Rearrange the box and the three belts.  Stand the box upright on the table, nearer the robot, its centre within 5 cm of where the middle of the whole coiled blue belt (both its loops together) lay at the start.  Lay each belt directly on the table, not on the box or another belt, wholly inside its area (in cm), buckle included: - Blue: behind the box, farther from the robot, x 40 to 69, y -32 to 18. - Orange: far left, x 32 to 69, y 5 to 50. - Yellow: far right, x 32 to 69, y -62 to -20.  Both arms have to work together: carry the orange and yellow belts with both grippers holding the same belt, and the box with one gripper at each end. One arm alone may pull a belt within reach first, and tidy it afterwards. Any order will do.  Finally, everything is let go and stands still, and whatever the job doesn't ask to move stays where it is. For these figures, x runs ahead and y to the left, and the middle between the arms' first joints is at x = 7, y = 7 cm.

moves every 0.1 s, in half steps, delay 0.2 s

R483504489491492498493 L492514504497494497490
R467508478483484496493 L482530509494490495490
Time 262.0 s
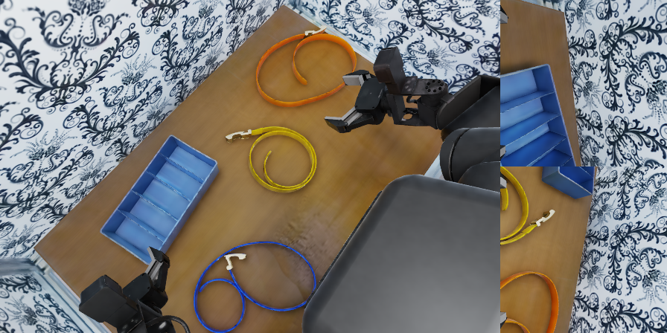C573 R544654337426557535543499590107e634625252 L437659248447560560576502566107e513650161

R442508467474474494481e504532620 L477540515494488492480
R428510458467468493484e486542652 L477542515494486492486
R424510457464466493476 L477542515495484491479e482512537
R419510456460466495483 L479542516495486491486e478510533
R417514444460468495477 L470542511494486492479
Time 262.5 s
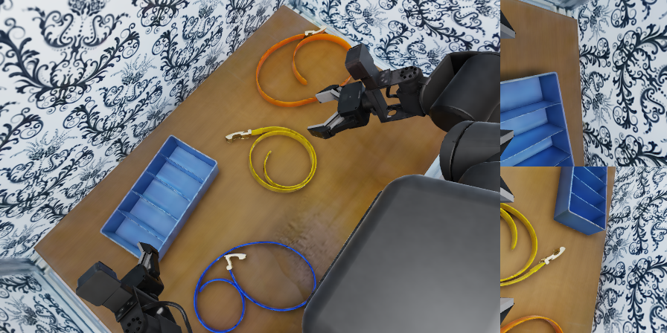C573 R533658327425566505525521595086e632632274 L433667249445566551568501573085e511653169

R418520432458470494485 L474542515495486491486
R429530413465472489483e449496603 L476542516495486491479
R448540410474474481489 L477542515495484491486
R463546397482474478490 L479540513495486491481e477504531
R473548392492476478495e450502544 L480538515495488491487e472502521
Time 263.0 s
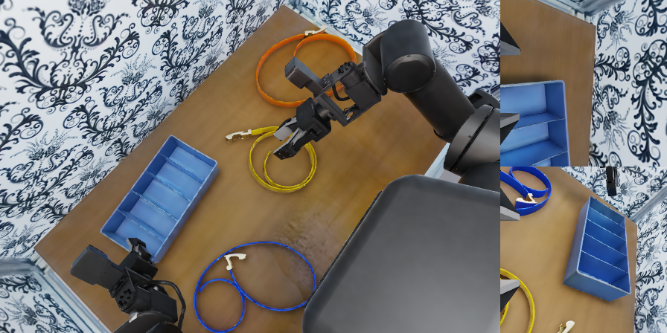C573 R515664308435566463504551586057e615639301 L426678252444573539558501581056e508655179

R484550388502478476500e456502534 L482522503497492495492
R491550386508480475500 L495506503
R489548385509484476500
R488548383510488475500e442502530 Le483498480
R483546379513494475500e432512514 Le478498474
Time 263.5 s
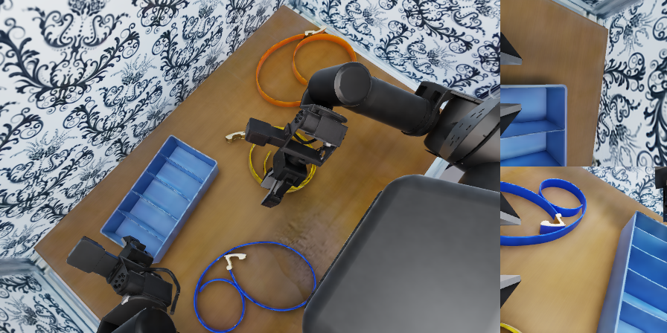C573 R509676281457578454501552586051e603641310 L424684254445577534552500585041e505656184

R485546384516500474500 L495504496
R474538377513510475500
R469536378515518473500
R466532378515526473500 Le477496471
R465530380513530472500e408516457 Le472494464
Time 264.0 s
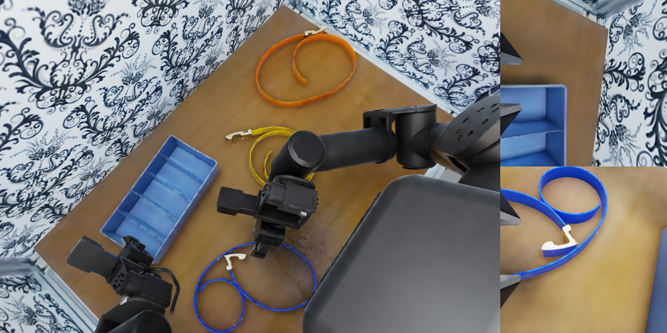C573 R503688254475591467516537591051e586647307 L423684254445577534552500585041e503656181

R475524399506524477500e400488514 L498502496
R478522435511516483500
R487514469509506492500 Le484496479
R496504489e471490510 Le484494476
Re491494511 L499504494
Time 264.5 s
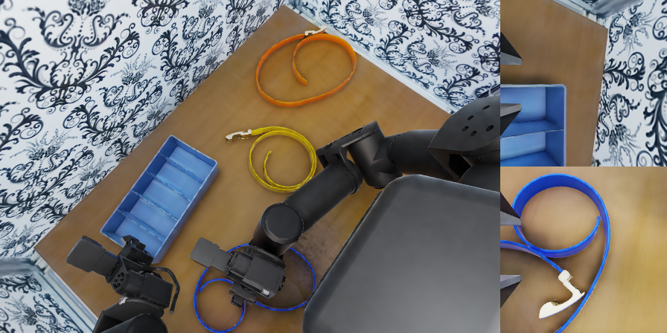C573 R496694231488597479542524588051e566650299 L423684255445577534552500585041e500655178

hold
hold
hold
hold
hold
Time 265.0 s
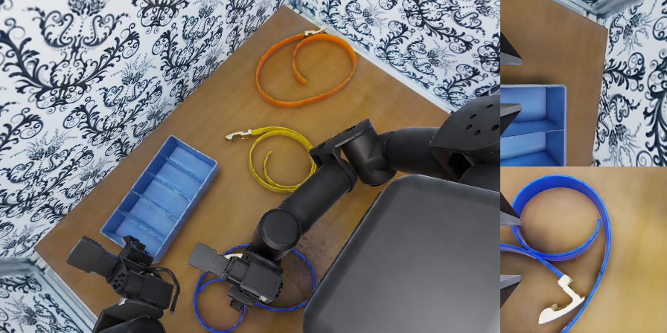C573 R496694231489597481542522588051e563649300 L423684254445577534552500585041e498655176

hold
hold
hold
R488516505501504498494
R476530514501506498494
R475538511503506500495e474488512
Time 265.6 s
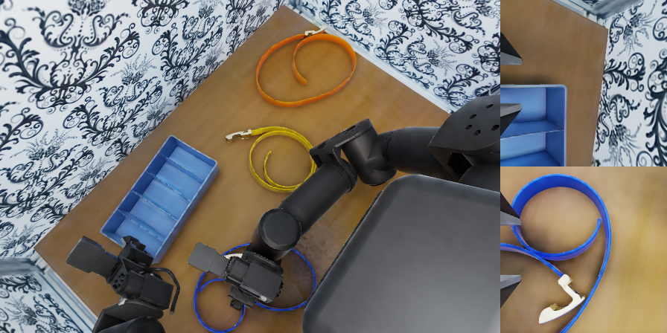C573 R496694231489597481542522588051e563648300 L423684254445577534552500585041e498654175

R481538505e472486515
R491536498503500500460
R495534496501500498460
R498520496500500500466
R502512501501500498485e493496505
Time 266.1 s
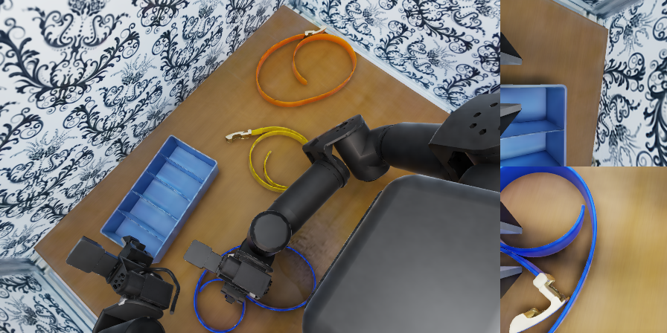C573 R491703232488598482545521587025e559647301 L423684254445577534552500585041e498654175

R506512508e496496507
R506512508
R506512508
R506512508
R525508523
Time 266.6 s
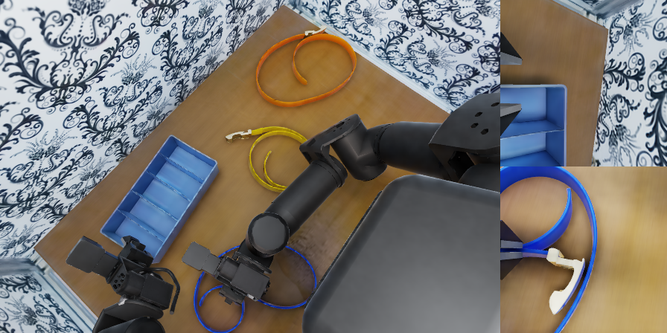C573 R490703231488597481544522587004e557646302 L423684254445577534552500585041e498654175

R542502540
R566502558
R581502565
R593502564501502498497e587474564
R598502558503502500497e591470560
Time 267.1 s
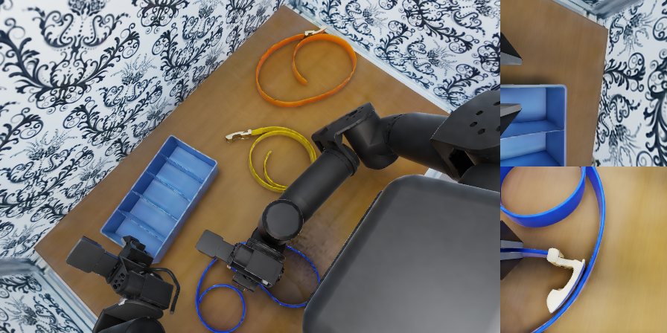C573 R497703237488598482545521587004e564645308 L423684254445577534552500585041e498654175

R601504550503502500497
R602504546503504500497
R605504546503504500497
R605504548504504498497
R603504554507502498497
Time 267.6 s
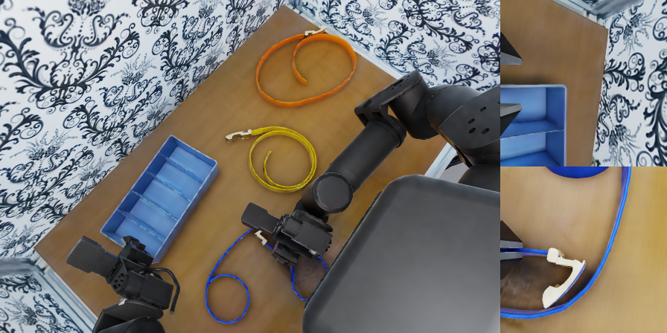C573 R520703252486598484546520586004e587638321 L423684254445577534552500585041e498654175

R601506560508502496497
R599506566508502494497
R596506572511502493497
R592506577511500493497e572416510
R591508578511500493497e565412507
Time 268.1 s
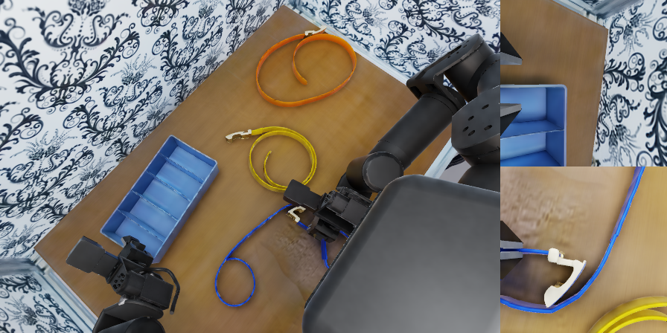C573 R544703268485598490548516586004e610619330 L423684254445577534552500585041e498654175

R589508584511502493497
R591508588510502490497
R591508591510502490497
R588506591509502492497
R586506594509502492497
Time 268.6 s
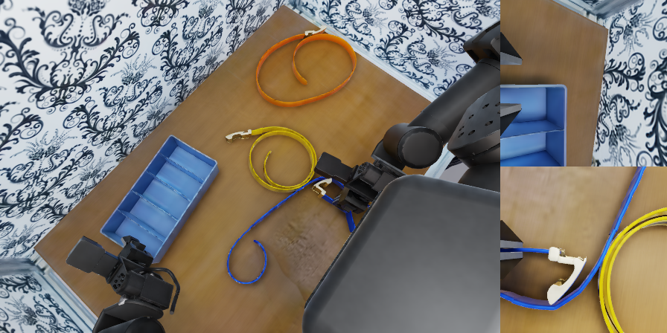C573 R563703287487599497549509587004e623597332 L423684254445577534552500585041e498654175

R583506595509502492497
R581506596509504492497
R581506596508504494497
R580504598506504492497
R582504599505506491497e492448501
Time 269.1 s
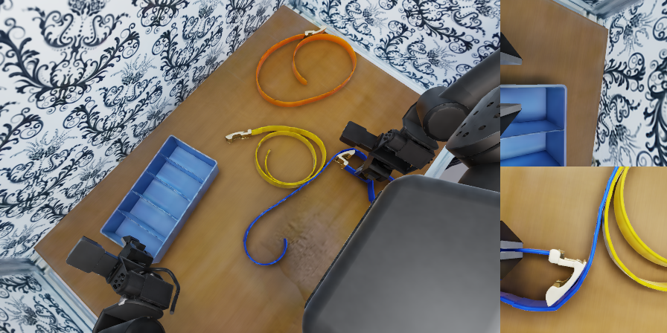C573 R580703308490599501551504586003e627577332 L423684254445577534552500585041e498654175

R578504603505506494497e487456503
R578504603505506494497
R579504605504506493497
R578504609504506493496
R500500500500500500504
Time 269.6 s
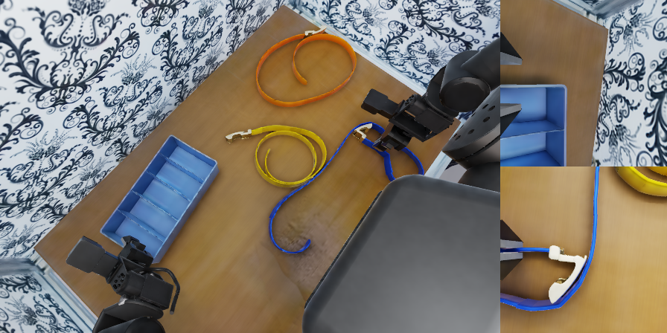C573 R594703327491600502554503584004e626567331 L423684254445577534552500585041e498654175

R500500500500500500500
R506506505
R511504515
hold
hold
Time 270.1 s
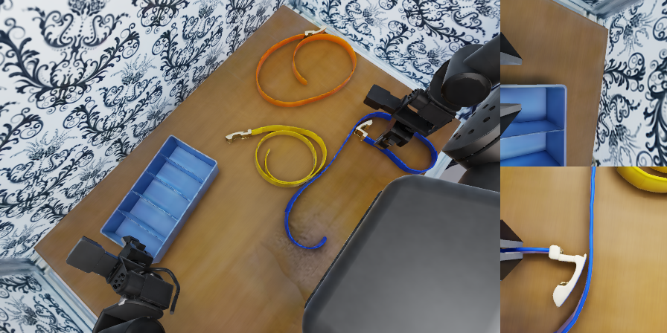C573 R595704328489599497555508583005e626566331 L423684254445577534552500585041e498654175

hold
R500500500500500500531
R500498500500500500531
R500472500500500500523
R498448499500500500507
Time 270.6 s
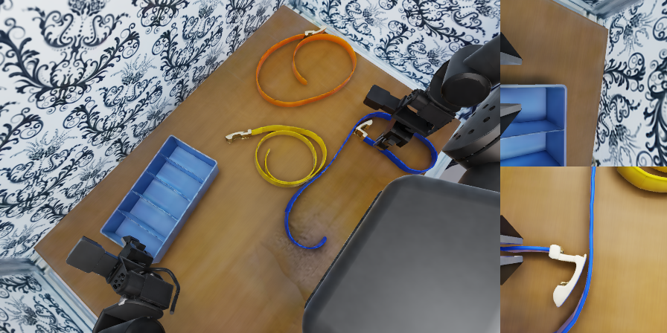C573 R595704328489599498555508583021e626566331 L423684254445577534552500585041e498654175

R469448469500496500500
R437458435497494500500
R415478411496492502500
R412492412496492502500
R409500403495492503500
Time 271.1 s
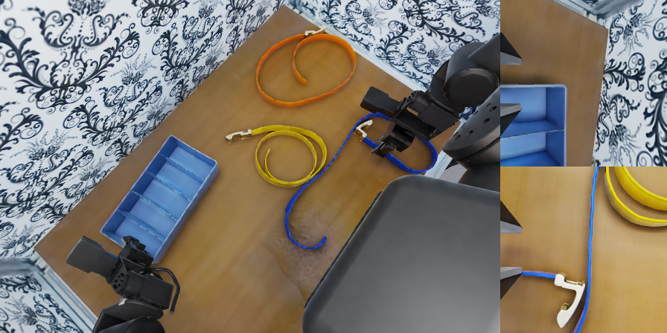C573 R588695320491600497553507584035e625561330 L423684254445577534552500585041e498654175

R409502406496492502500
R409502403496492502500
R407500405495492503500
R409500403495492503500
R409500406495492503500
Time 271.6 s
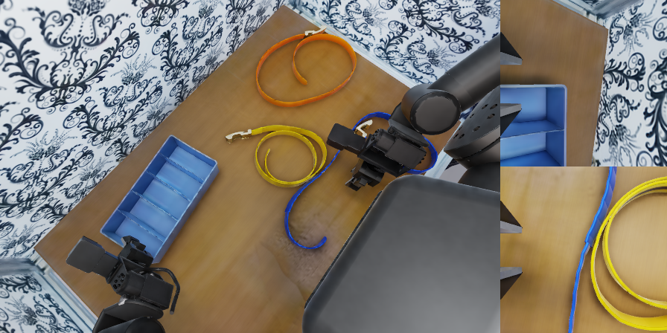C573 R568695297493600494548509587035e624583333 L423684254445577534552500585041e498654175

R407500405495492503500
R409502409496492502500e454654452
R412502406496492502500e445648438
R416502404494496501500
R433502421494496501500
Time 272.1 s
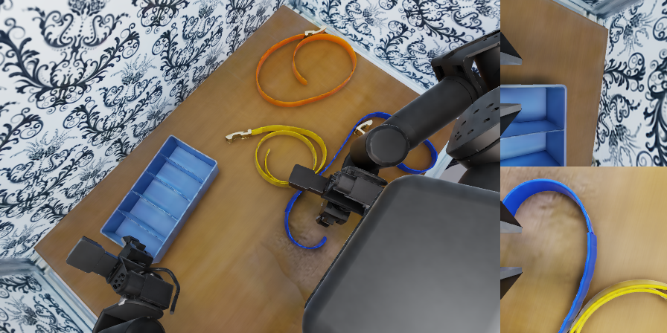C573 R546695274493599491541511591035e615617328 L423684254445577534552500585041e498654175

R445502438496496502500
R473502470
R490500487
hold
hold
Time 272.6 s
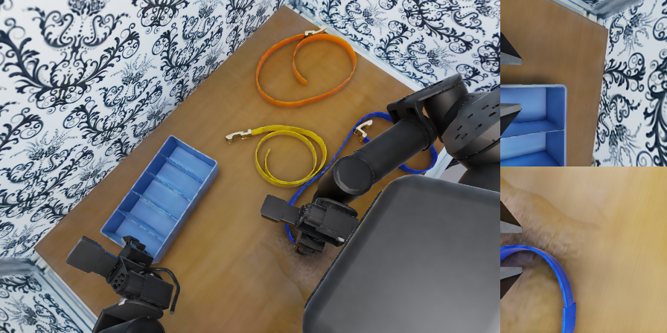C573 R533696259493599488538514591035e603636318 L423684254445577534552500585041e498654175

hold
R500522497
R497542495
R498548493
R500546490
R500540490498498499464
R502536491498498499464e487506500
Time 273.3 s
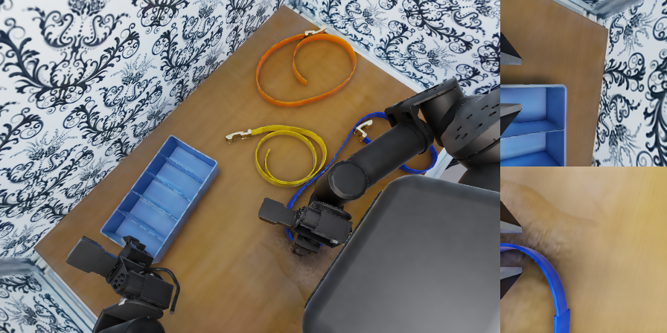C573 R532702259493599489538513591035e602637316 L423684254445577534552500585041e498654175

R501520496498500499475e490502502
R500506500501500498494
R502506501501502498495
R502506501500502500495
R502506501
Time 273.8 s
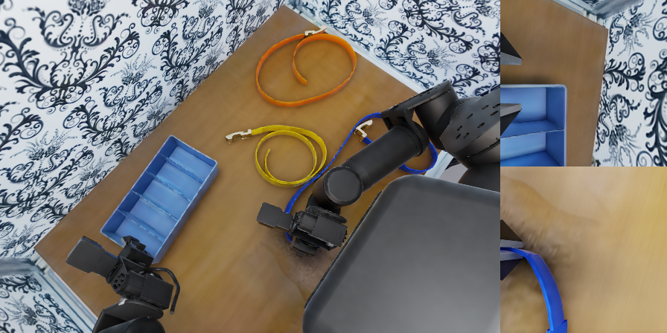C573 R532708257493599488538514592005e600639316 L423684254445577534552500585041e498654175

R502506501
R523502514503486497495
R542496527504472498495
R566496542507458498496
R573494550508450499497
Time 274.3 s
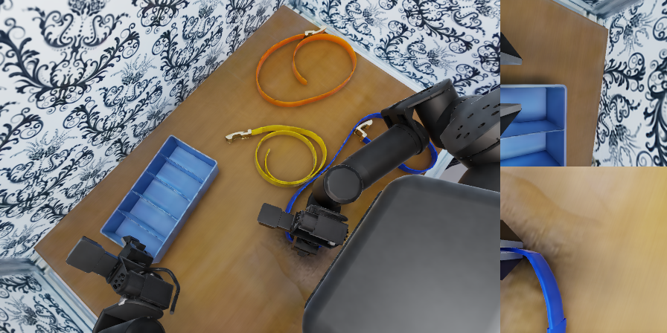C573 R534708259494599488532513594004e600637317 L423684254445577534552500585041e498654175

R577496554510448498498
R575496554508448499498
R573496556507446501498
R572496557507444501498
R571496559507444501498
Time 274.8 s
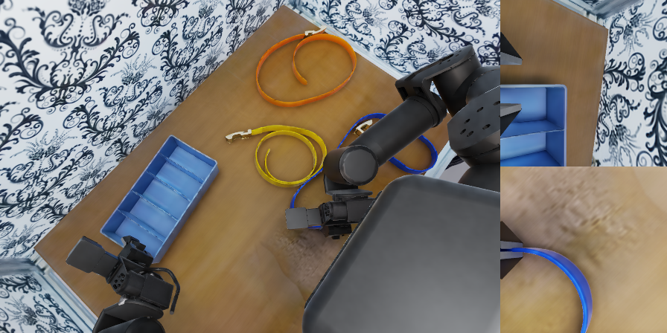C573 R553707271500600493487507599003e605625327 L423684254445577534552500585041e498654175

R571496559506444502498
R569496557504444501498
R569494555503444500498
R563494552502442501498
R566492555500438500498e560400500
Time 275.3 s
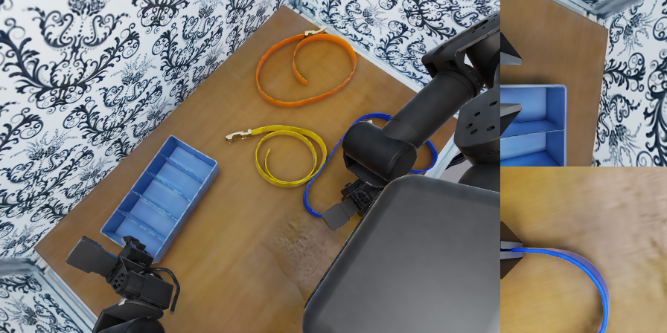C573 R570707286500600499441501581003e613610334 L423684254445577534552500585041e498654175

R566492558500430500498e577396483
R573490563500420497498e588388466
R582492570502412494498e587388458
R592492571503404490498e577394454
R593496569506406487498e560410459
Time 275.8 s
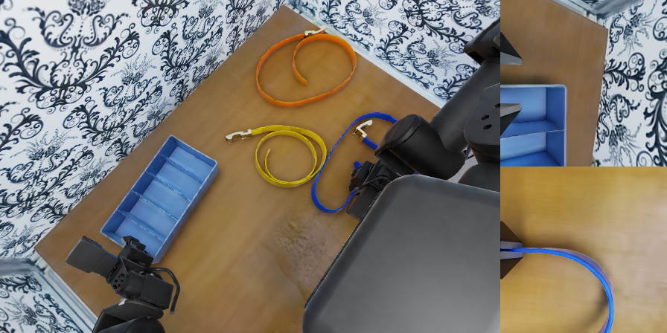C573 R575707297494600498416496553003e622594333 L423684254445577534552500585041e498654175

R576500571506418489498e538436469
R543502564505438494498
R515502557503444500498
R512504549501444498498
R508502550501444498498
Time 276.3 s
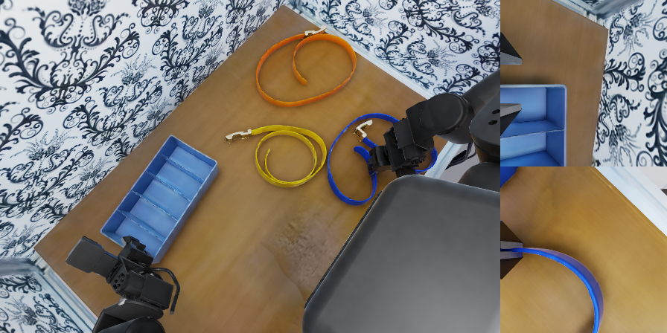C573 R589707310500600498401500487003e632579327 L423684254445577534552500585041e498654175

R503502544503452500498
R502502538502460501498
R499502520500478500498
R497500513
R494500508
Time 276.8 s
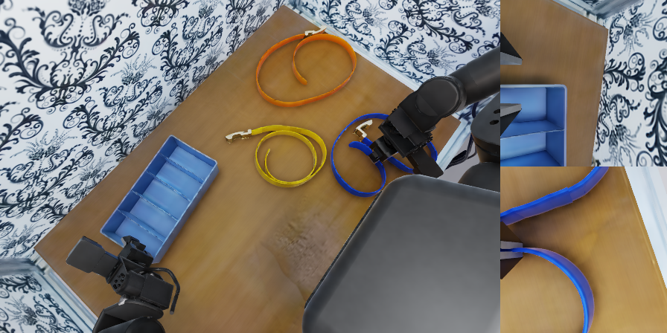C573 R591707319502600498415500447003e632578328 L423684254445577534552500585041e498654175

R494500508
R495500509
R495500509
R494500508
R494500508
R495498509503500503514
R495496509503500503513
R496470505502500501512
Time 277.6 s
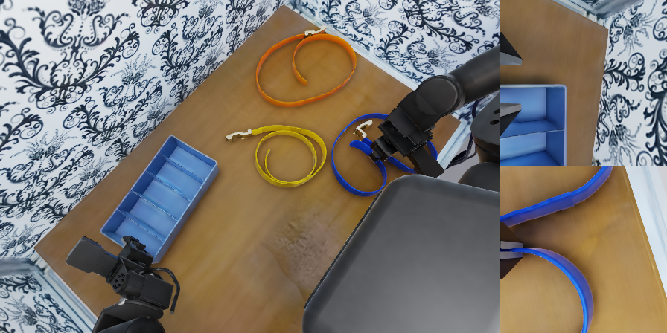C573 R591708319502600498416500446003e632578328 L423684254445577534552500585041e498654175

R499446502500500500505
R463434503498524499506
R428434503498546499500
R398450504499558502506
R395468504497562500500
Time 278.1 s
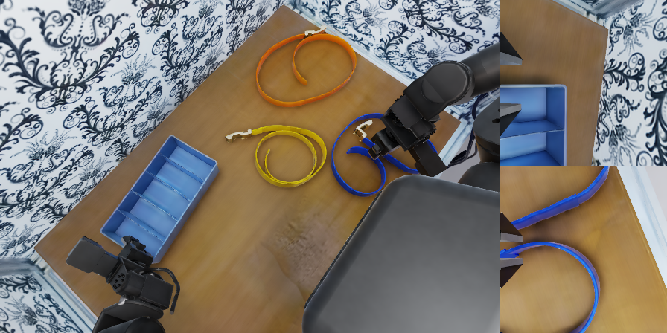C573 R587697320503600497410501457018e634574325 L423684254445577534552500585041e498654175

R392480502496562502505
R391484500495562503500
R392484499495562503506
R392482499497562503500
R390482497497562503506
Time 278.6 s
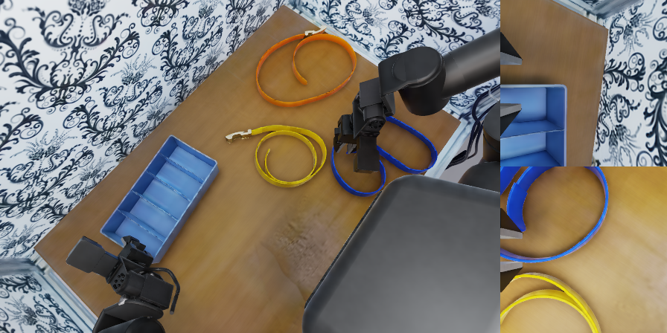C573 R562691321500600493401501515025e627581331 L423684254445577534552500585041e498654175

R389482496496562505500
R388480501498562506505
R387480502499562507500e413572524
R384480505499562507505e411592507
R388486498495568509500
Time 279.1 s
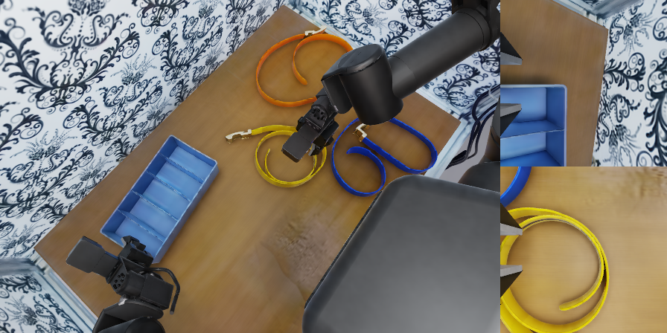C573 R536687321493599492427501568032e608595341 L423684254445577534552500585041e498654175

R382488498495566509505
R386492496494568508500
R370492504496574507500e385548485
R343486505498586509500e379540483
R323488504498594512500e374536479
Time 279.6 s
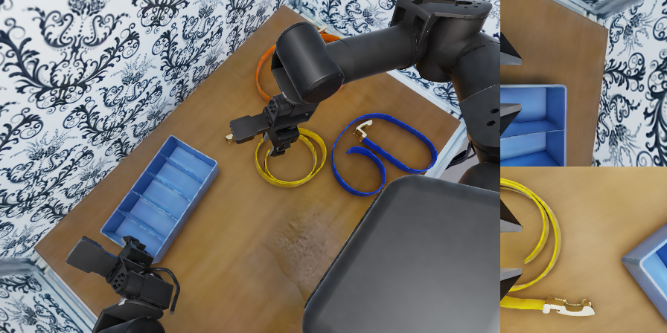C573 R514686320485599495464500593037e589613341 L423684254445577534552500585041e498654175

R315492507498602509500e372538469
R322502508499600504500e374540458
R342510506500590503500e383538450
R394512496500554503500
R430510497502534504500
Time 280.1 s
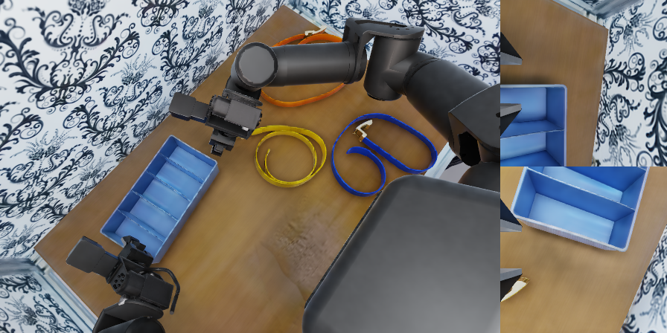C573 R476685321476597509532499595038e565622335 L423684254445577534552500585041e498654175

R464506499502518501500
R490502497
hold
hold
hold
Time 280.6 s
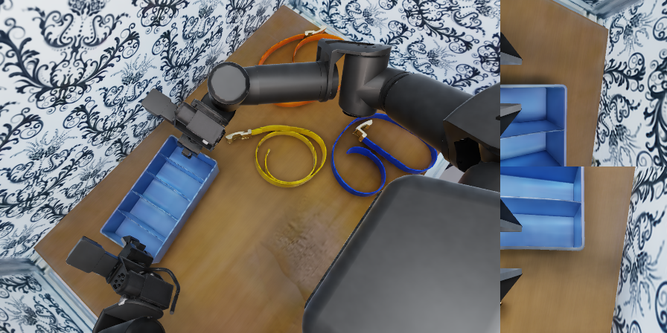C573 R463686321477596515552499585038e554625329 L423684254445577534552500585041e498654175

R499520502 L497520503
R497540503 L493540505
R501550498498500496500 L496550505
R502550494 L496548505e479490472
R501544496500500497462 L496542505500500500460e476490472
R503540497500500497462 L497538500497502500460
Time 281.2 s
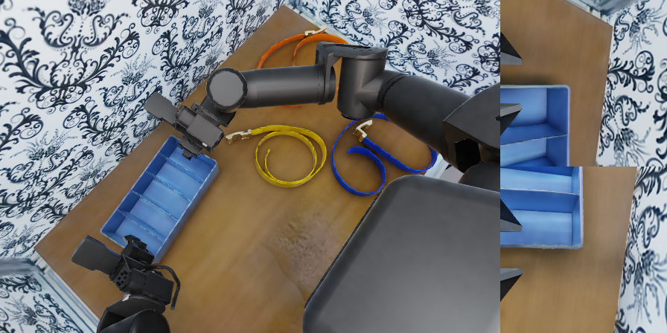C573 R462691321477596515553500585038e553626327 L422690255445576534552500585041e497654173

R504524495498500499473 L502522501498502499471
R504510495498500499492 L502508501500500500491
R506508499 L498504499
R506508499 L500504497
R506508499 L501504498
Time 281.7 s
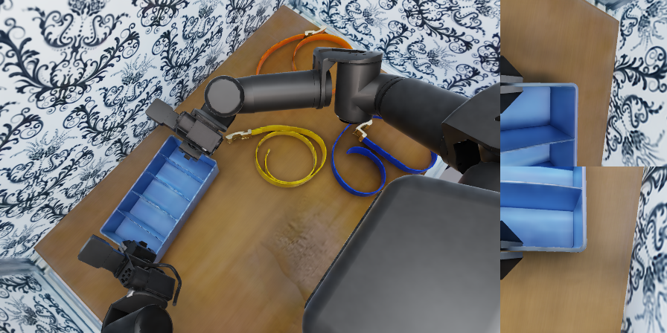C573 R462697321478596514553500585003e552627326 L421696256445576534552499585003e494653169

R506508499 L501504498
R507484498 L503480497
R508460496 L503456497
R526456475 L526450472
R547464453502496501497 L549458447502498501497
R568488434 L572482429500496500497
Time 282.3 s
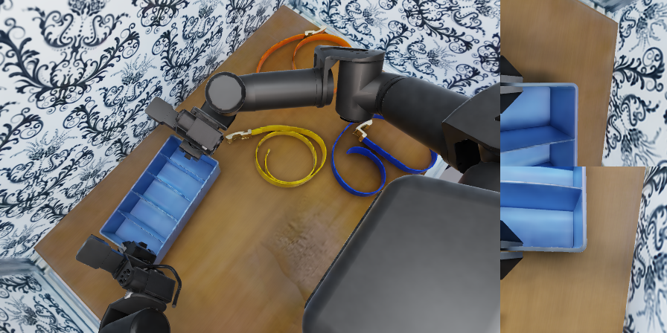C573 R463693320479597514553499585004e554627326 L423691255445577534552500585004e495652168

R572500432500496500497 L574494426e561466410
R572506429 L575500425498496499497e561454405
R572506429498496499497e554512501 L575500425
R572506429e550506505 L577502423497496500498
R572506429501494498497 L578502422
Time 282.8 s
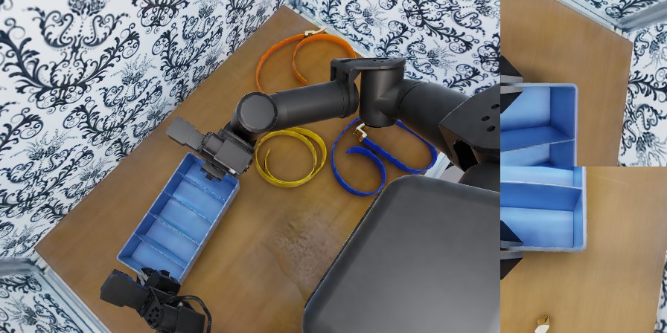C573 R478689304478597514551500586004e567633326 L439688238444576533550499587004e510645151

R573506428 L578502422498498499497
R574506429498496499497 L578502424498498499497
R574506429 L579502423498496499497
R574506429500496497497e533496504 L579504423
R576508428e517482520 L579504423498496499497
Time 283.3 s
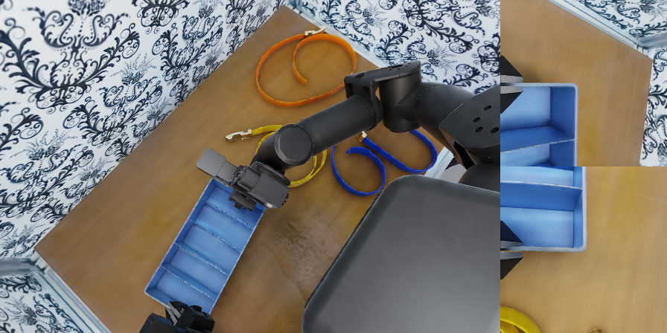C573 R495689287477596513548500588003e578635325 L458688220443576531548499588004e526625132

R575506432501494498497 L581504424
R569512435501494498497 L577512429
R565518440500494497497 L573518431497496497498
R545526462e500500500 L548526454
R524532481 L525534476
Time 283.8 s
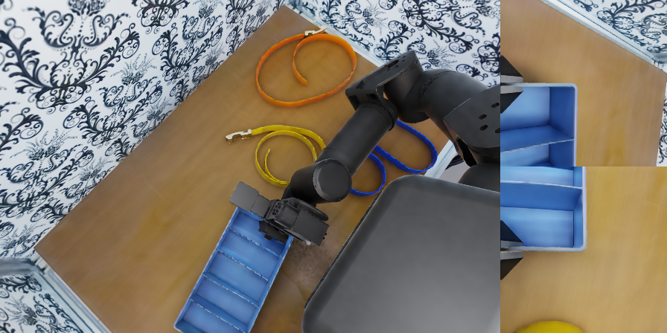C573 R511691270477597512546500589004e580632328 L476689203442576530546500589003e537600123

R507530495 L504530493
R506528499 L500526497
R503514500 L497514497
R503506500 L497506497
R504506501
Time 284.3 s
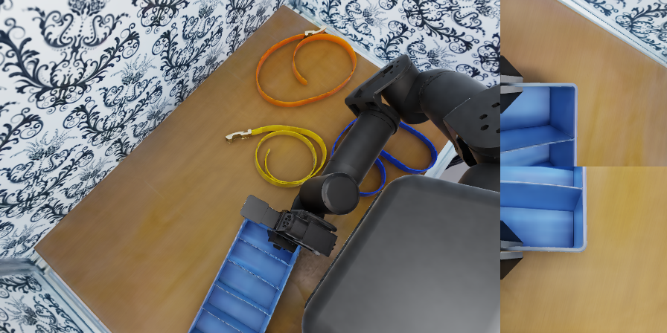C573 R515697267477597512545500589004e581633327 L481695199443577529545500589004e540597123

R504504501
R506504499
R506504499
R504504501
R504504501
R504502501500500500535 L500500497500500500537
R504500501500500500535 L500498497500500500537
R501474498500500500528 L500472500500500500530
R498448499500498500510 L499446502500500500511
R488438537499496523506 L480436540502504501500
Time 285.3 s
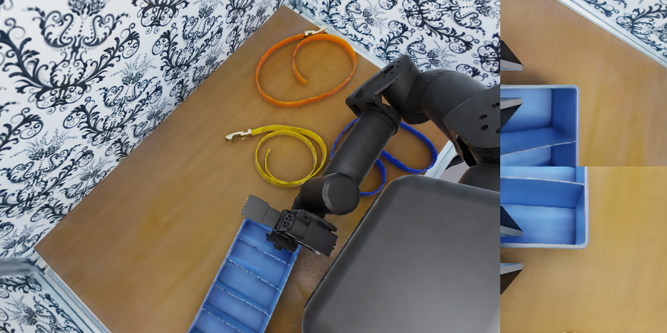C573 R516697267478597512545499589031e582631328 L481695198442577529545500589033e540598123

R485442578498494543500 L464440574502508501500
R502466608501492543506 L445454607506512505500
R506482614502488541505 L437472617508512506500
R517496621505486528505 L434480624508512506500
R526502623507486516500 L435480625506514505500
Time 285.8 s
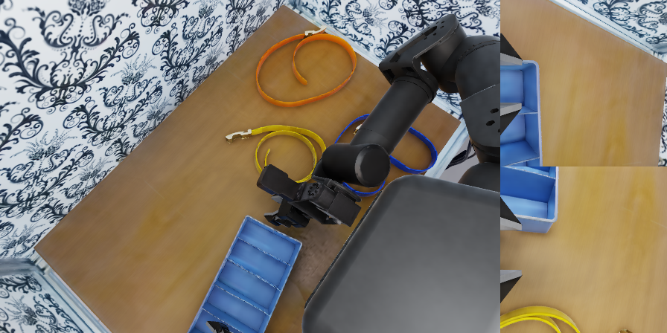C573 R514687282453588509538512592042e596616337 L475685211445577531550501587039e535605125

R526504623511486509500 L434480627508514506500
R529506622512484505500 L434482624508512506500
R529506622513484500500 L436484621506512505500
R532508625514484499500 L436482621506512505500e414588610
R528508620514484501500 L438482622506512505500e408568608
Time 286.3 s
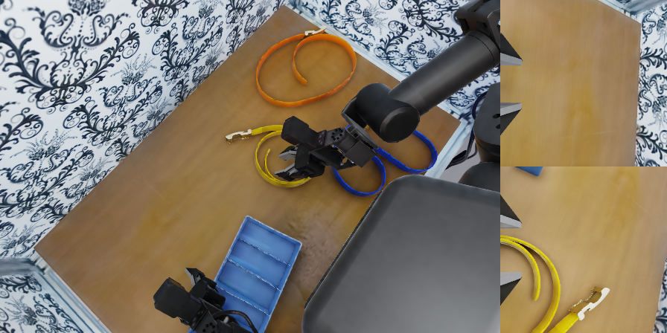C573 R520688307442581505524512596045e616595338 L462684237447576538559501581039e523637141

R528508620513484500500 L439484621506514505500
R523506594511488499500 L440486619505514504505
R514502577510492500500 L441486618505514504505
R505498535504494501500 L445484620506512502500
R497494516 L444486617505512504500
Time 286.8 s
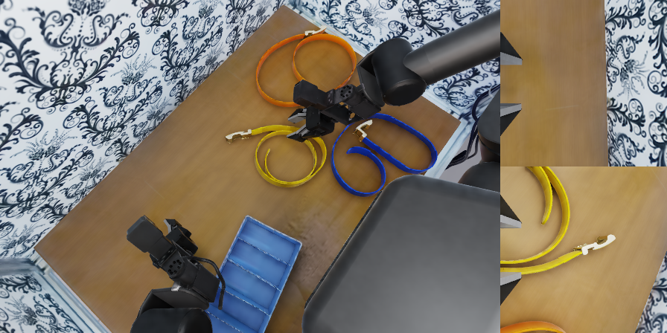C573 R529692336443582505509501600045e623586335 L446682268450573547568501573042e500653170

R494492501 L454488597503512503500e415486565
R493494499 L463490576503508503500e426482545
R493494499 L477494538
R496496499 L496494515
R497498497
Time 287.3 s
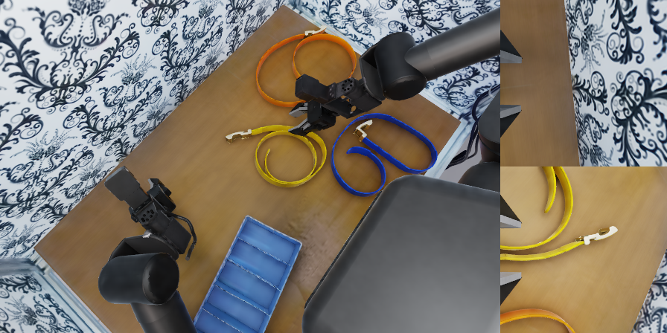C573 R530692340442582505508499600045e623586335 L435680291453571552574500567044e483653187

hold
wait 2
R490526502
R483550504
R486564501
R490564500498498499500
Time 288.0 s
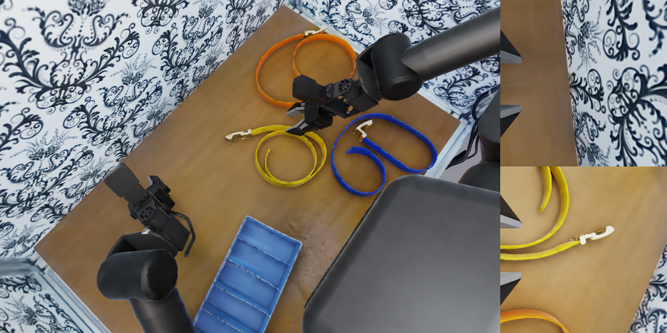C573 R527694340441581505508499600045e621588336 L435680292453571553575500567044e482652188

R492554501498498499460
R494546501498498499460
R498526499498500499465
R505514497498500499484
R511508496500500497495
